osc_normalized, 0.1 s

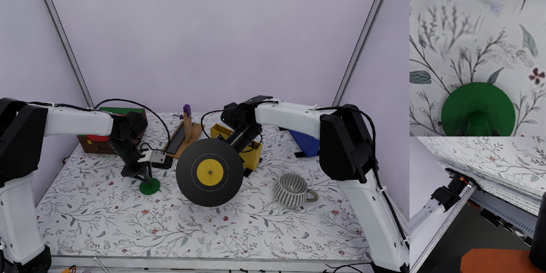R 264 8 161, -57 72 -38, -45 -67 -59, 20. L 325 213 45, -2 -30 -95, -100 8 0, 21. Camera -166 -6 654, 76 3 -65, 3 -100 -2

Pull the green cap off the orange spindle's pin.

[0.000, 0.000, 0.000, 0.000, 0.000, 0.000, 1.00, -0.004, 0.005, -0.007, 0.014, 0.002, 0.000, -0.19]
